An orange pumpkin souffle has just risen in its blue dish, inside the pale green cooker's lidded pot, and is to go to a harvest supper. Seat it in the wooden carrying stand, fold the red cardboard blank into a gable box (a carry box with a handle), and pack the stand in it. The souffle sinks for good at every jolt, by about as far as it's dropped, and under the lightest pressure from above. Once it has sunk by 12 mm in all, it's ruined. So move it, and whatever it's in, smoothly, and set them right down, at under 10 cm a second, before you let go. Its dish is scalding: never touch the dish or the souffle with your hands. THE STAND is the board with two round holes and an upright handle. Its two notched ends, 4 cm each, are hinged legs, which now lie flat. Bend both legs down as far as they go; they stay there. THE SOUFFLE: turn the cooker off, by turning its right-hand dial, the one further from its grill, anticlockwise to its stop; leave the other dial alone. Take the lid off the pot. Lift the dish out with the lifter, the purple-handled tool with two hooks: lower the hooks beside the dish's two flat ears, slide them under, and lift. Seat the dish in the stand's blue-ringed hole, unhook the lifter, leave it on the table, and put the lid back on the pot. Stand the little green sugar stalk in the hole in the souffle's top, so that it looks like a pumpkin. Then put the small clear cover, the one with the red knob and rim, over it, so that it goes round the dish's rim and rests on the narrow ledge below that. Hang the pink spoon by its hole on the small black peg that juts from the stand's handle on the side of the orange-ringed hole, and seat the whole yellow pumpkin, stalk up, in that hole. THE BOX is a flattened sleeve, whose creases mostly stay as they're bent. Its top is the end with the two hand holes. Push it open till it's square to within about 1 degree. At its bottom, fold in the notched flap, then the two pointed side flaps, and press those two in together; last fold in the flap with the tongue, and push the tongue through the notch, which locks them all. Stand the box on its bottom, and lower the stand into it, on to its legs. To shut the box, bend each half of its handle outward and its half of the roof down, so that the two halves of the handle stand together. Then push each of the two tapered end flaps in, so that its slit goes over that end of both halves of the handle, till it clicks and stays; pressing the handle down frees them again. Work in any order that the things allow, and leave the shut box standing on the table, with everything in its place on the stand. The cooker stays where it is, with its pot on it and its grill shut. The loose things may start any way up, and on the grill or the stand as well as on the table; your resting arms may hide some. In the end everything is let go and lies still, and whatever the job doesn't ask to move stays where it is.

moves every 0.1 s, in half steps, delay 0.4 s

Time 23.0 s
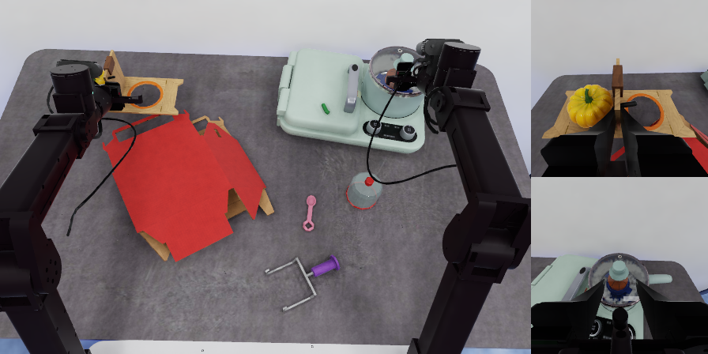C562 R588666415501551586600497501054 L420671400502550587600501496005

R509516528 L544470454514534501496
R507514522 L536470466512528501496
R505518520 L538464464514530503496
R507518524 L544468454514534503496
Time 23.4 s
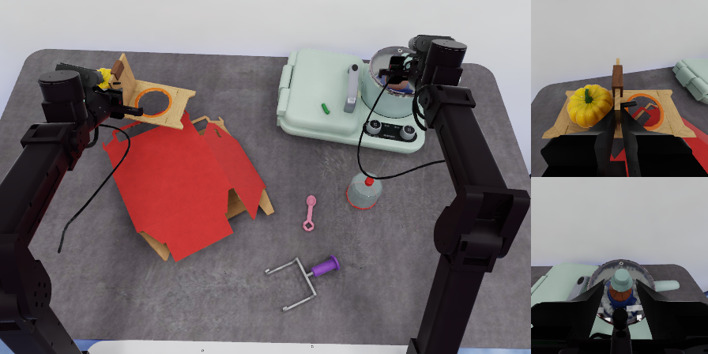C562 R587668421503547588600499497054 L427666392518548586598502479005

R507516518 L538472464512528501496
R506514506 L538472462512528501496
R504506502 L545474450512534501496
R504502502 L540474460512530501496
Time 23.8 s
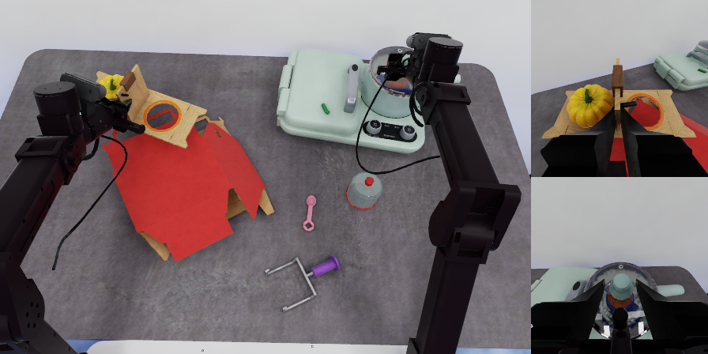C562 R587670426503546589600499497054 L434665384533546583592503461005

R506502502 L542474458512530501496
R506502502 L547478448512534501496
R504502502 L540476458510530499496
R504502502 L542476456510532501496
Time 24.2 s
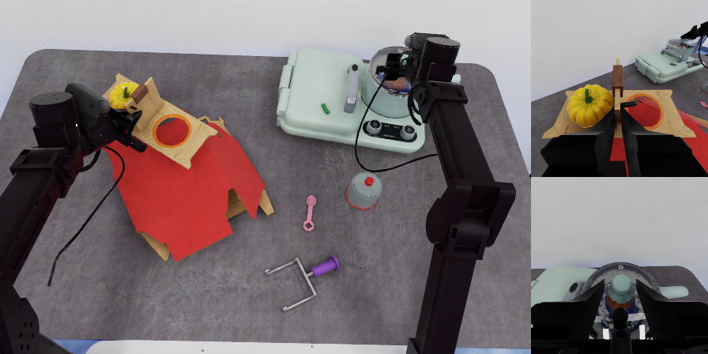C562 R587672427503547588600499497054 L441663376548543577584505446005

R506502502 L547478446510534501496
R504502502 L542478454508530500496
L545478452510532499496
L547480444510536501496
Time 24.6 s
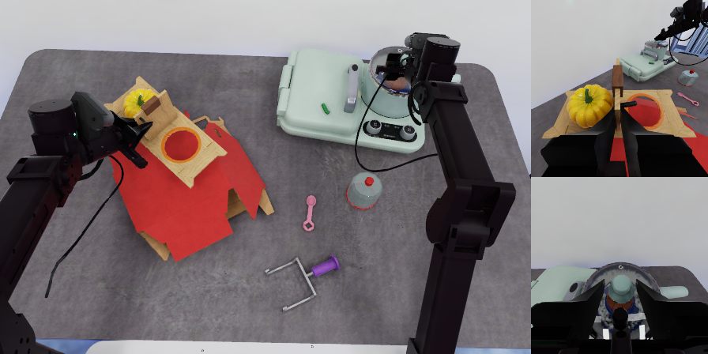C562 R588672427503547588600499497054 L447662368560541569573507432005

L540478454510530499496
L543478450508532498496
L547478442510536499496
L541480450508530498496
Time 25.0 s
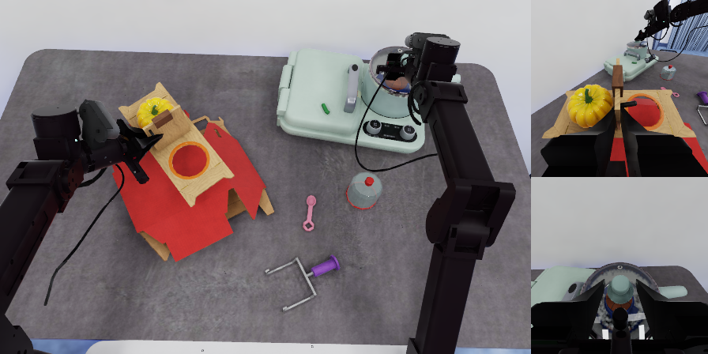C562 R588672427504547588600499496054 L455661360571540558560510421005

L541476450510532497496
L545476442510536499496
L539476450508530496496
L541476446508532496496
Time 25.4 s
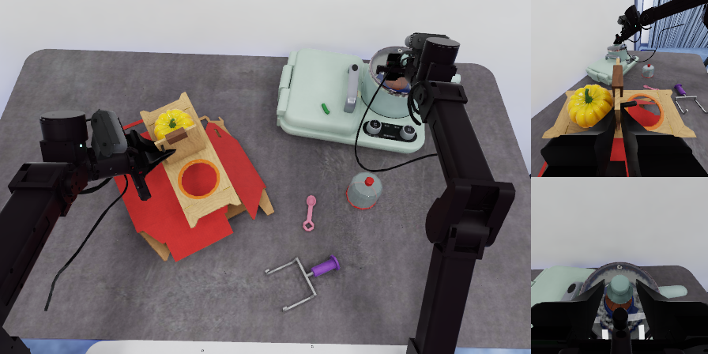C562 R588672427505547588600499495054 L462660351580539545544512411005

L545476440508536496496
L539478448506532494496
L537480448506532494496
L543480440506536496496
